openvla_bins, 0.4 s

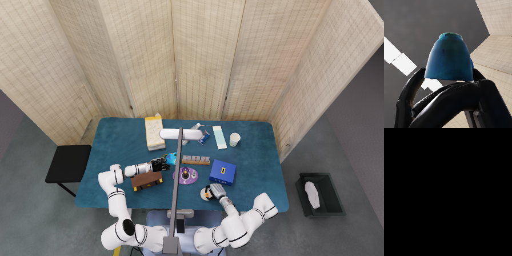R 96 444 1385, -81 44 39, -18 -81 55, 26, tips -22 102 112, -42 123 138, -43 79 93, -54 79 74, -68 84 61. L -131 182 1220, 54 -67 -51, 64 -7 77, 60, tips 35 83 128, 53 137 138, 49 78 87, 63 78 74, 72 83 55. Camera 1402, 2 -56 -83

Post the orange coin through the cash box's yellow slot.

129 124 123 128 129 128 33 128 128 128 128 128 128 128 128 128 128 128 128 128 128 128 128 128 128 128 128 128 125 128 128 128 128 128 128 128 128 128 128 128 128 128 128 128
